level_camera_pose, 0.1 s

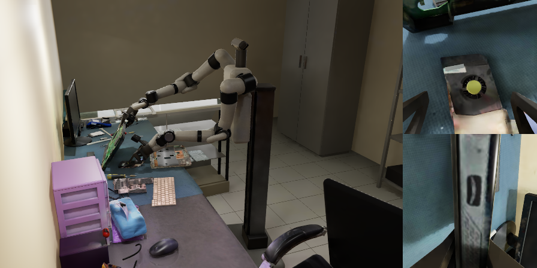R -459 669 1939, -54 82 -19, -81 -57 -16, 21. L -374 794 1778, -81 57 13, 15 -1 99, 87. Base. Camera 836, 0 34 94, 100 0 0
R385667735446582481419443484021 L406699695419557513515499599087 B500500500

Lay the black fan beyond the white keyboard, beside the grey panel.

R385667735446582481419443484003 L404699695417556504505500600088
